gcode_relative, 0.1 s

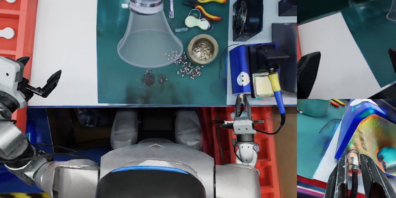R 149 -271 28, 98 1 -20, 10 -91 41, 14. L 229 272 203, 71 -34 -61, -40 -91 4, 82. Camera 152 3 734, 0 3 -100, 0 -100 -3

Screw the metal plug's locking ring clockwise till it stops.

T1 G91 G1 X0.0 Y0.3 Z-0.2 A3.0 B0.3 C0.0 S0.0
